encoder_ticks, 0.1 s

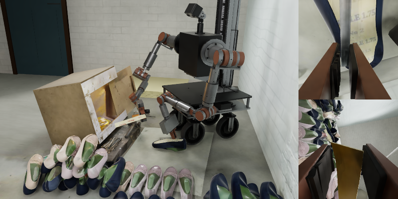R joints -63 81 39 -59 -29 -37 -28, 408 85 279, 18 98 5, 16 -8 98, 27. L joints -95 -100 144 -88 -11 115 -12, 215 179 127, -29 21 -93, -83 -54 14, 8. Camera 945 1679 1012, -32 -88 -34, -94 34 0
1328,2974,2491,1380,1724,1624,1733,27,970,912,3686,1045,1928,3359,1917,8

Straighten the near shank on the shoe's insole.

1328,2972,2489,1380,1723,1624,1735,22,992,901,3657,1026,1922,3363,1814,2
